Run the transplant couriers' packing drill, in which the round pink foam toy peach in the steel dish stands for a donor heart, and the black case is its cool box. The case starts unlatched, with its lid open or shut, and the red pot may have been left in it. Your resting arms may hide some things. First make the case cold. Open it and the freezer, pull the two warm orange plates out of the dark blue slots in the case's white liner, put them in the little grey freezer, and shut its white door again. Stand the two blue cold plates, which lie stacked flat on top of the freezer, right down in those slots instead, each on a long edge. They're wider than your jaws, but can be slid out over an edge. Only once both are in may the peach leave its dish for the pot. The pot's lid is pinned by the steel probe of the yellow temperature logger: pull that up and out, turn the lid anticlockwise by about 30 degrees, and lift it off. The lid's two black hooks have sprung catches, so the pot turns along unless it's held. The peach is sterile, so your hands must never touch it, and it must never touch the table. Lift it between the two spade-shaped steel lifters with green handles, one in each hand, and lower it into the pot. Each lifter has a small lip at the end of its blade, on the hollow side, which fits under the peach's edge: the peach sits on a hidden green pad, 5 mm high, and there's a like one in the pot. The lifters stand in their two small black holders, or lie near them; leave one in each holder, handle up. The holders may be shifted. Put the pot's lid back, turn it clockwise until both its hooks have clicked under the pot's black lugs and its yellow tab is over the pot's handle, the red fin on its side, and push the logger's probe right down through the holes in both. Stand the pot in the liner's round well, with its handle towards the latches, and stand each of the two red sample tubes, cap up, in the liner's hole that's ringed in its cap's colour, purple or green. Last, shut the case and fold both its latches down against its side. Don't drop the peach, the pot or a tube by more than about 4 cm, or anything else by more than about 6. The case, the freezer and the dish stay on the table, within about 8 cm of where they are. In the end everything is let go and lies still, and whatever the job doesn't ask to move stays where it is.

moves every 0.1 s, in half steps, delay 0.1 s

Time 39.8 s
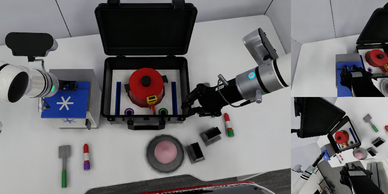C565 R525646307430571495566562457021e611587266 L444662331500590543600500499036e426605250

L500468500500494496486
L502462482516478484491
L502462462529462473500
L499478439530456467500
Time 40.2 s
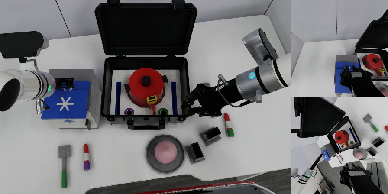C565 R525646307430571495566562457021e611587266 L445656329502586550599491511022e426608244

L502476444532456463500
L502482442533458459500
L503482440533460455500e549514326
L497492439531462453500e548486322
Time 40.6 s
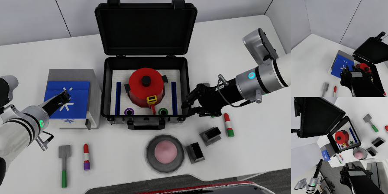C565 R525646307430571495566562457021e611587266 L446651317506571571584459534022e434617214

L495498439531464455500
L494508443530464451500
L496514449530466449500e517434385
L487532454528468451500e464440426
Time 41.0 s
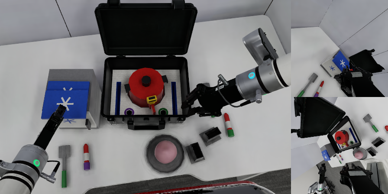C565 R525646307430571495566562457021e611587266 L447650307507549587554425538022e444611183

L488538460529472453500
L489540475529476455500
L489540489529480457500
L494528501524486468500
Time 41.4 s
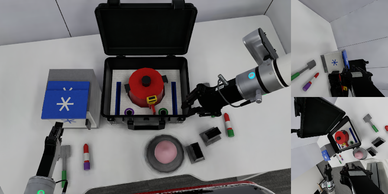C565 R525646307430571495566562457021e611587266 L445658300502528596514405527022e433604177

L498520504518492480500
L499504506511496489500e493516529
L502500504
L498496504
